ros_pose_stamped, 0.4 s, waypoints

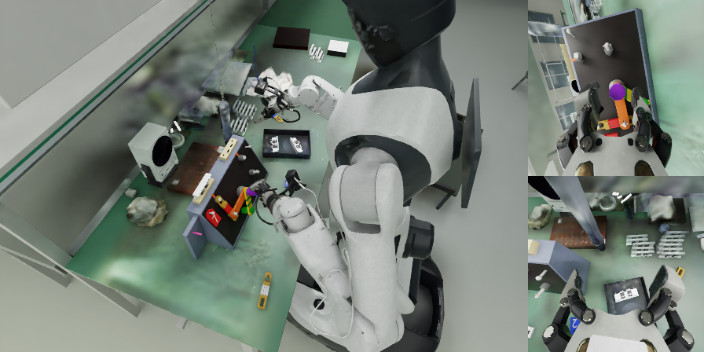R 463 -228 207, 81 16 -56, 17 -98 -3, 120. L 311 88 144, 71 -50 -50, -50 16 -85, 53. Camera 48 628 995, 26 -56 -79, -91 -41 0
right_pose: {position: {x: 0.4633, y: -0.2282, z: 0.2073}, orientation: {x: -0.882, y: -0.067, z: -0.464, w: 0.055}}
right_gripper: {position: 0.1202}
left_pose: {position: {x: 0.3111, y: 0.0878, z: 0.1438}, orientation: {x: -0.459, y: 0.735, z: -0.459, w: 0.194}}
left_gripper: {position: 0.0531}

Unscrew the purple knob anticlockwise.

left_pose: {position: {x: 0.3300, y: 0.0887, z: 0.1332}, orientation: {x: -0.458, y: 0.736, z: -0.460, w: 0.192}}
left_gripper: {position: 0.0517}
